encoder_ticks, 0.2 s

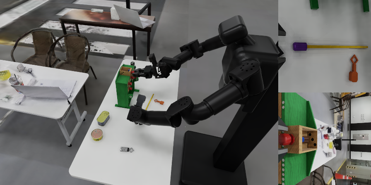R joints -45 -25 65 -98 -64 13 -62, 601 -31 262, 96 2 -27, 2 -100 0, 30. L joints -60 33 -91 -47 28 -9 -59, 509 164 41, -7 -57 -82, -99 12 0, 37. Camera 330 950 1042, 17 -70 -69, -97 -24 0
1532,1758,2790,935,1324,2191,1344,30,1362,2418,1010,1511,2361,1941,1376,37

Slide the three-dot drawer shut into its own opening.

1526,1765,2788,950,1323,2191,1353,30,1362,2418,1010,1511,2361,1941,1376,38
